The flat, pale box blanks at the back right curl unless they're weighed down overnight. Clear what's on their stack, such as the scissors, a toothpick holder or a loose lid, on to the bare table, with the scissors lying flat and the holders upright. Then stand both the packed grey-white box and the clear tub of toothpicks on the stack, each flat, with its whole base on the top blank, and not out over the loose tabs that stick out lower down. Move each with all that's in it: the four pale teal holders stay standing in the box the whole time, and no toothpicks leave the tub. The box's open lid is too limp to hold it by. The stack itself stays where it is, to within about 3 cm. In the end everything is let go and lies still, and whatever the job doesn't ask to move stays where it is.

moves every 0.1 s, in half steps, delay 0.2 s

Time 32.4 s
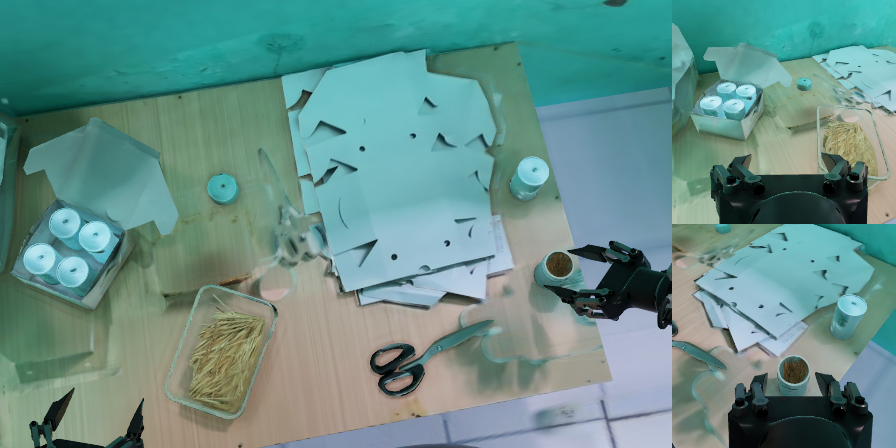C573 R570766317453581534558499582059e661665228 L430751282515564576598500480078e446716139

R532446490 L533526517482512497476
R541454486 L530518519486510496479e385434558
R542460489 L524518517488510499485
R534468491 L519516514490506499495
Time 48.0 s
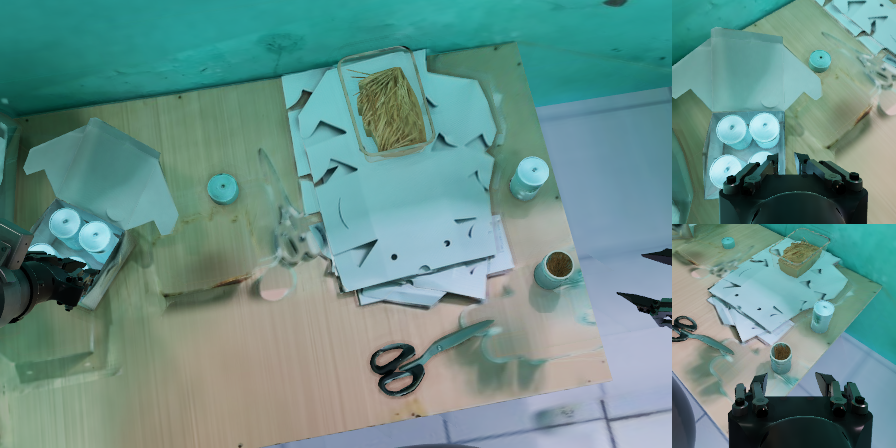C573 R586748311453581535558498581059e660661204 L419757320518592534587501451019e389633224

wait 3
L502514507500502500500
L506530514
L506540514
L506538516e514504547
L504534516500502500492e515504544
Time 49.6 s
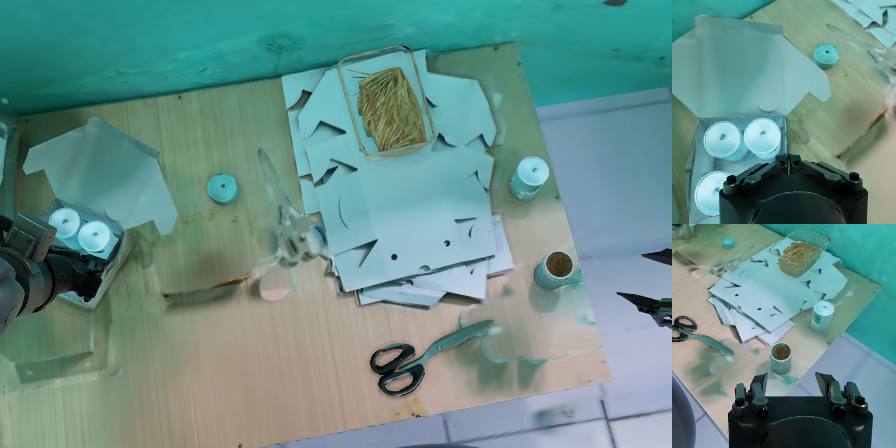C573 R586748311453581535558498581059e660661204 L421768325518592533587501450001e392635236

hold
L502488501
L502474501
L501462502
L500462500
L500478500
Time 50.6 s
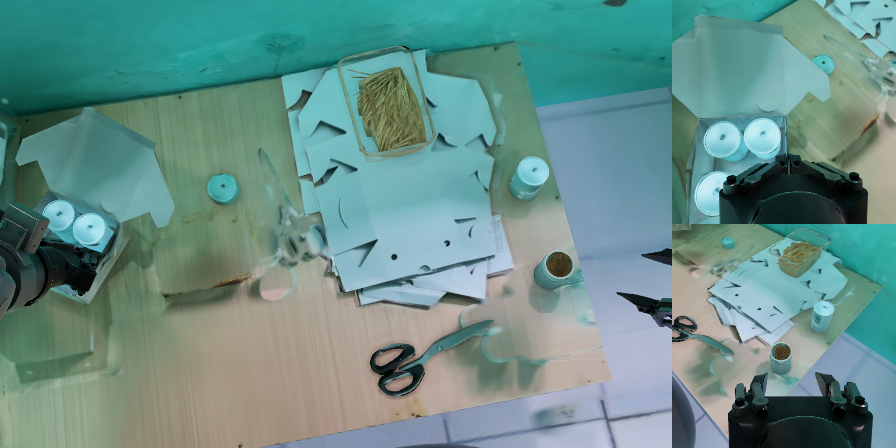C573 R586748311453581535558498581059e660661204 L421761325518592534587501450001e392632233

L551486487500512500499
L568478486500514500499
L572476487500516500499
L572476487500516500499
L572478488500516500499
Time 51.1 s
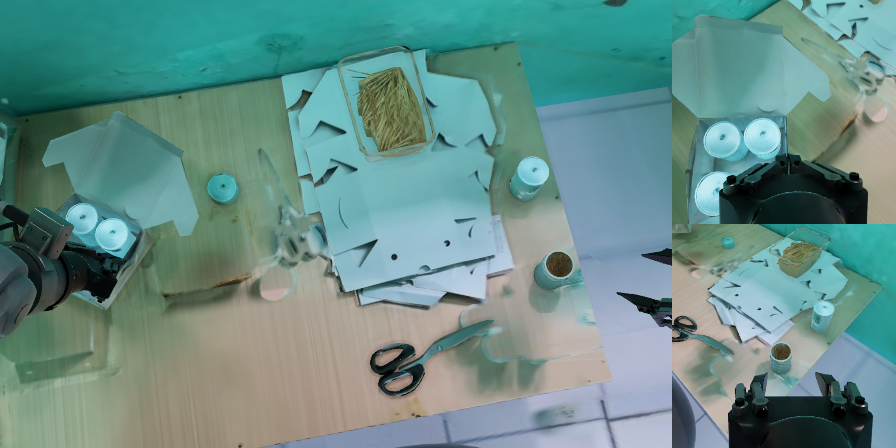C573 R586748311453581535558498581059e660661204 L431759323521593532583501444001e393630233

L574478489502516501499e523472521
L571478490502516501499e525470523
L573482491500516500499
L574486493500516500499
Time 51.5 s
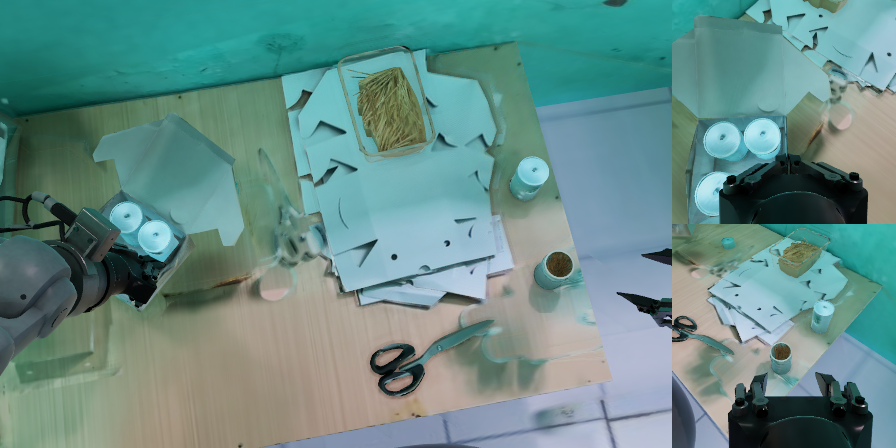C573 R586748311453581535558498581059e660661204 L445755320524593529576501435001e396626236

L574488495500516500499
L572492495500516500499
L573494497500516500499
L575494498500516500499
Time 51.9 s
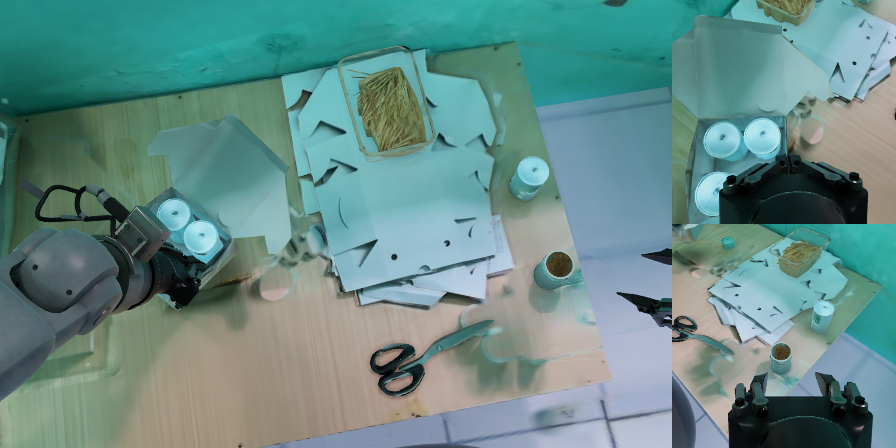C573 R586748311453581535558498581059e660661204 L459752319527593527569501427001e401622242

L576496502501518498499
L575498506501518498499
L573498507500516500499e546490546
L574498510502516501499e547490546
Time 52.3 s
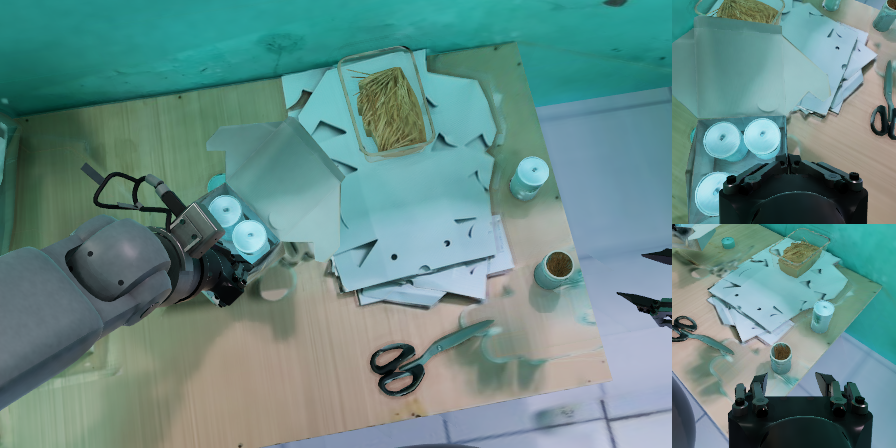C573 R586748311453581535558498581059e660661204 L474751318530592523560500420001e407621250

L573500512502516501499
L572502511500516500499
L572502516500516500499
L572502518500516500499
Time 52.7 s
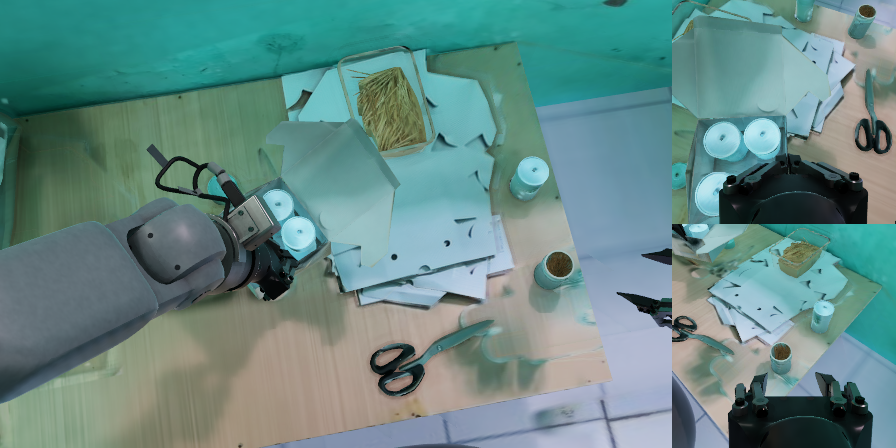C573 R586748311453581535558498581059e660661204 L489751320532593520550501413001e416620259

L570502517500514500499
L571504521501514498499
L572506524501516498499
L568506525502516501499
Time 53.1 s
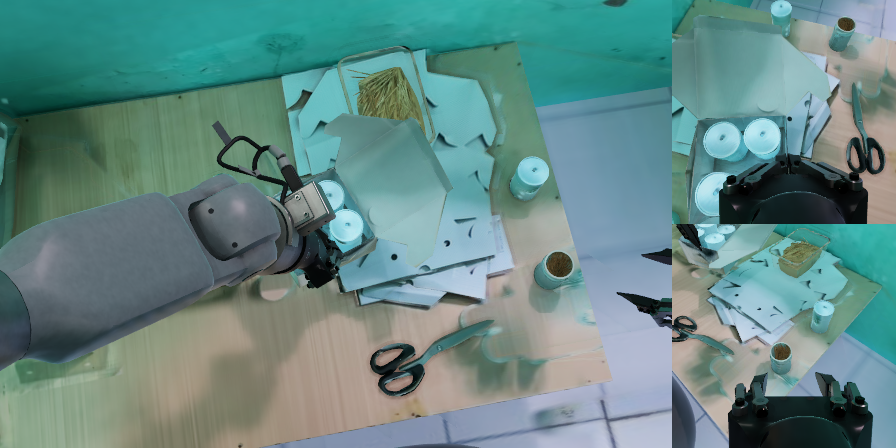C573 R586748311453581535558498581059e660661204 L503752322534593516540500408001e426621267

L569504529502516501499
L571506530502516501499
L566506531502514501499
L559512527501512498499e529540531
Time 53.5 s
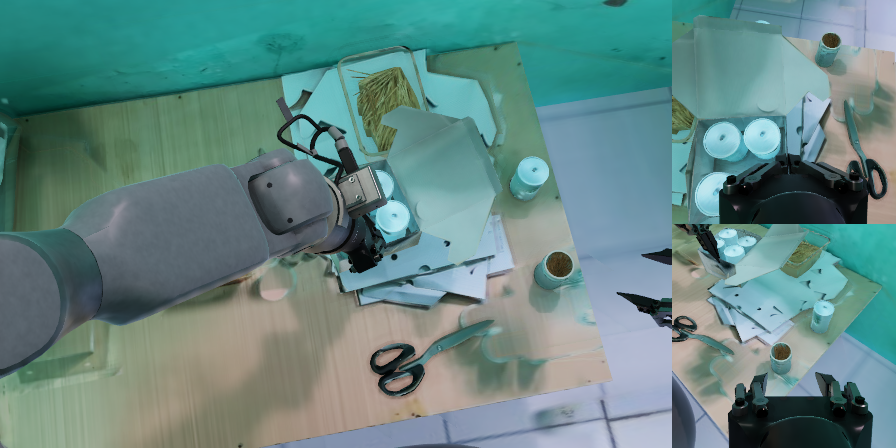C573 R586748311453581535558498581059e660661204 L517754326536593511529500404001e436624275

L547518525501510498499e517546528
L536520518500508500499
L533512515502508501499
L525508513
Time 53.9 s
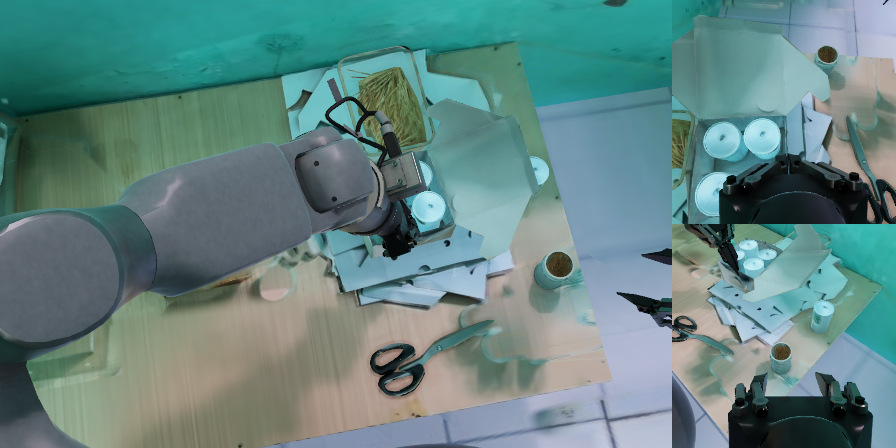C573 R586748311453581535558498581059e660661204 L528757330537592508521500402001e442631280

L514512508e495530509
L507514504e486532506
L503514503
L503510505
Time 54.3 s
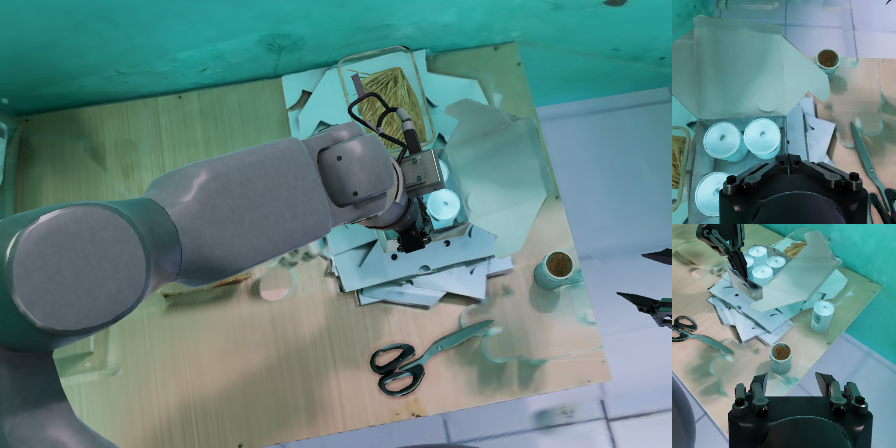C573 R586748311453581535558498581059e660661204 L532760332537593508518501402001e445635283

L503510505
L503510503
L503510503
L501508504e491518504
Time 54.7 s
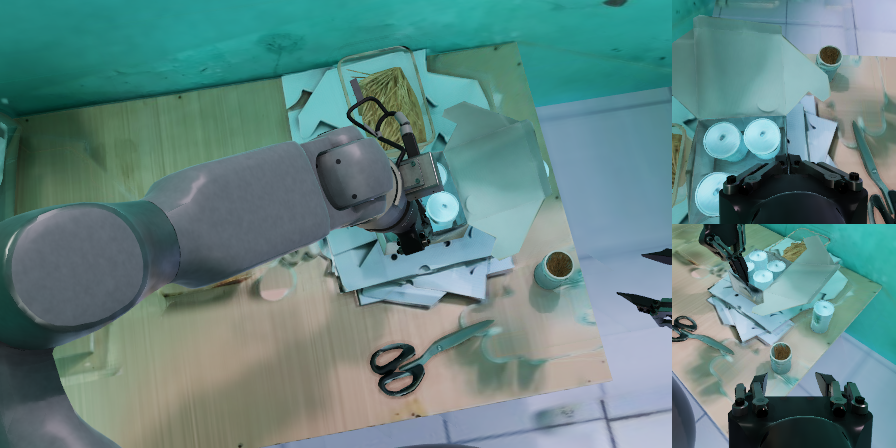C573 R586748311453581535558498581059e660661204 L532762332537593508518501402001e444638284

L501504504500500500514e491516502
L501500502501500498510
L501498504500500500507
hold
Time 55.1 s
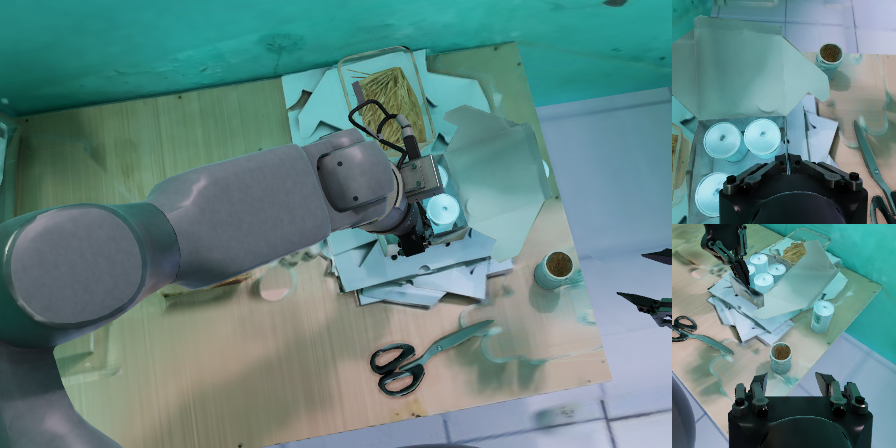C573 R586748311453581535558498581059e660661204 L532764332537592508518501402006e444640284

hold
hold
hold
hold
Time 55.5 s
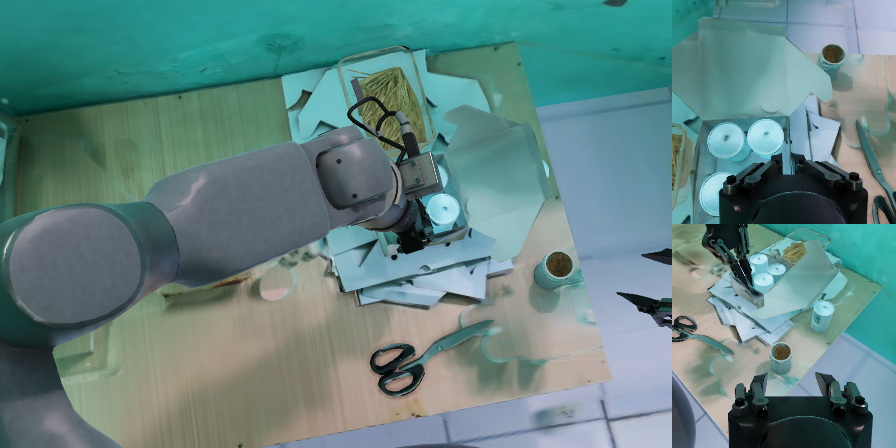C573 R586748311453581535558498581059e660661204 L532763333537593508518501402010e443640284

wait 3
L490478497
L481456495
L470428496502500499511
L463416490502500499511
L460408472500500500527
L462408456500500500521
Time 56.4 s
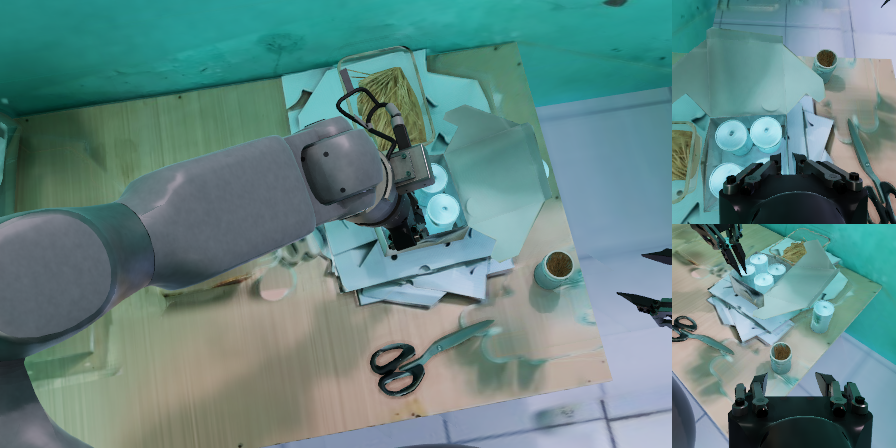C573 R586748311453581535558498581059e660661204 L528754331537592508518501402016e439634280

L471426455500502500524
L476444458500502500514e485438455
L486472475500500500508e501458473
L491490495
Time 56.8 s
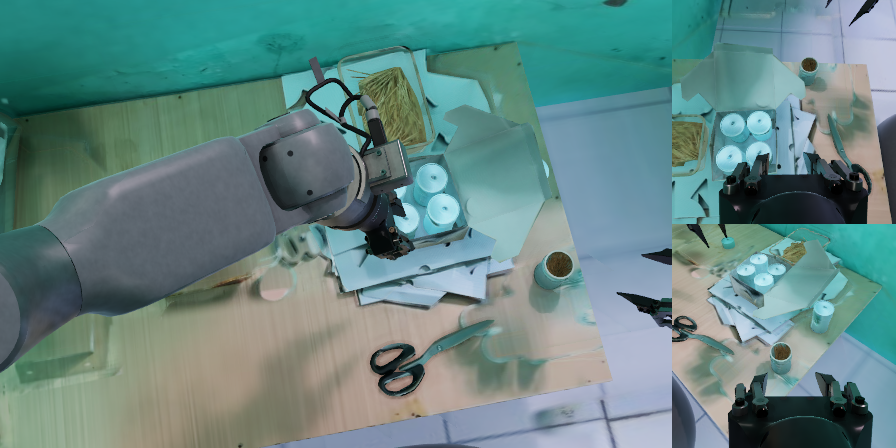C573 R586748311453581535558498581059e660661204 L521738324538592507518501402044e431622271

L497504497
hold
hold
hold
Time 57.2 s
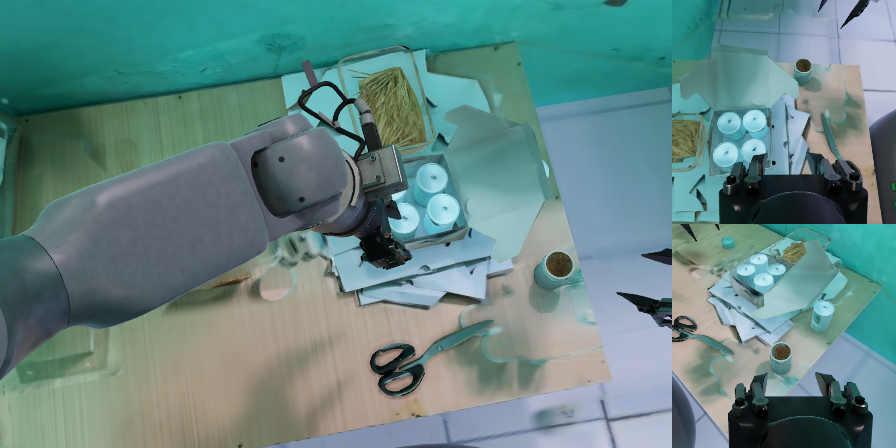C573 R586748311453581535558498581059e660661204 L520735322537592508518501402048e431618268

hold
hold
hold
hold
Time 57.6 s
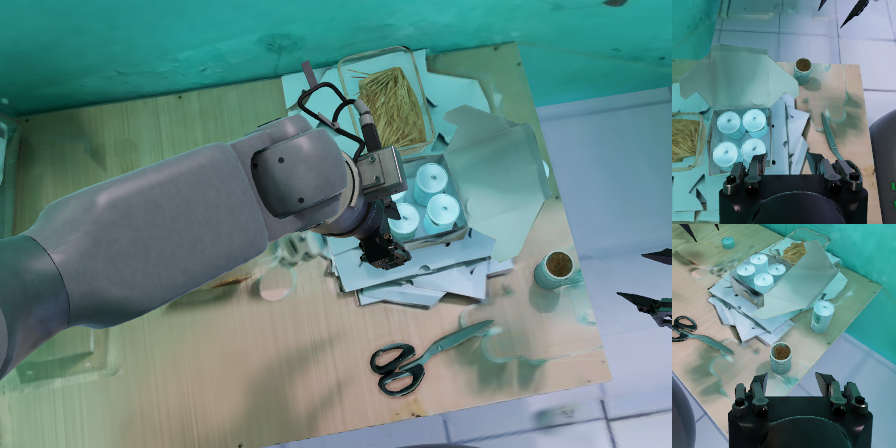C573 R586748311453581535558498581059e660661204 L520735322537592508518501402048e431618268

hold
hold
hold
hold
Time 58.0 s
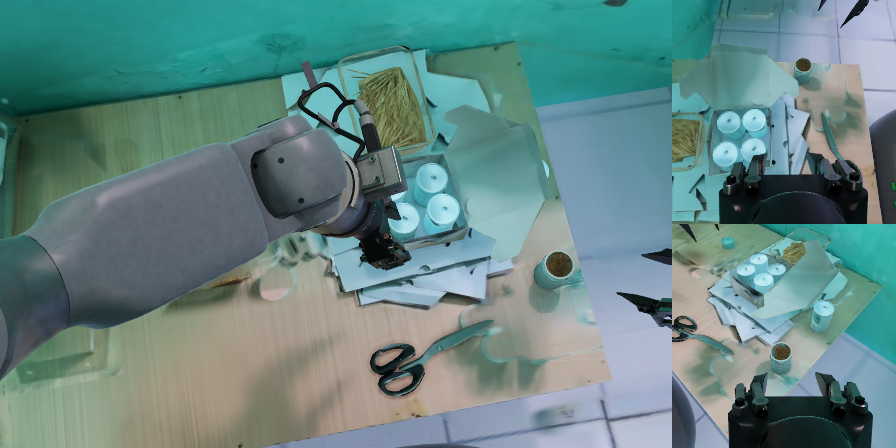C573 R586748311453581535558498581059e660661204 L520735322537592508518501402048e431618268

hold
hold
hold
hold
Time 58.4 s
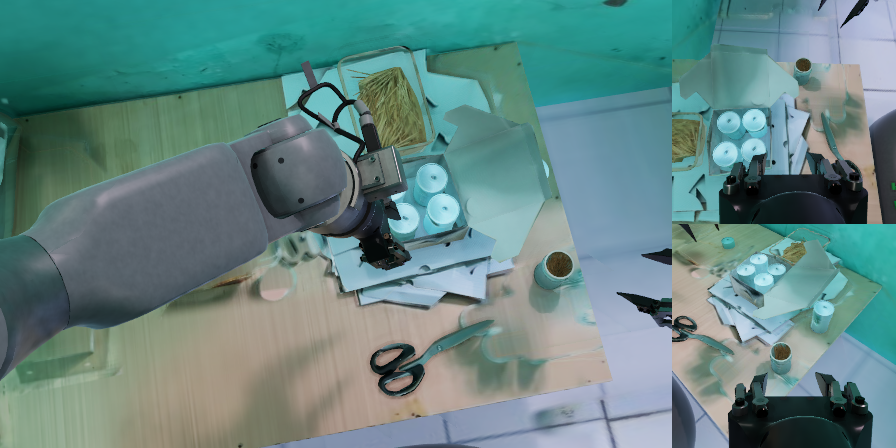C573 R586748311453581535558498581059e660661204 L520735322537592508518501402048e431618268

done
